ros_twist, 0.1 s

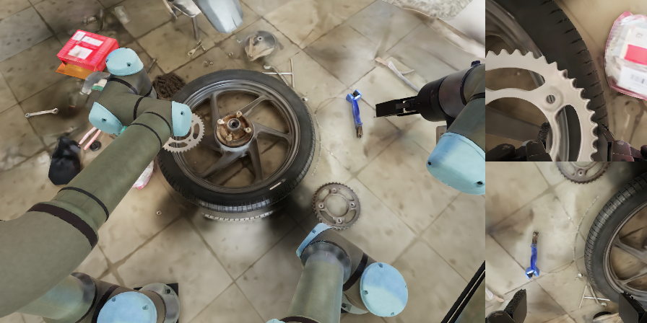R 372 -366 411, 45 1 -89, -2 100 0, 87. L 552 249 144, -1 0 -100, 14 99 0, 48. Camera 62 10 926, 40 -2 -92, -11 -99 -2

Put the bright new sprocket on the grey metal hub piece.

right_twist: {linear: {x: 0.000, y: 0.000, z: 0.000}, angular: {x: 0.00, y: 0.00, z: 0.00}}
right_gripper: {position: 0.087}
left_twist: {linear: {x: 0.000, y: -0.010, z: 0.004}, angular: {x: 0.00, y: 0.00, z: 0.00}}
left_gripper: {position: 0.008}
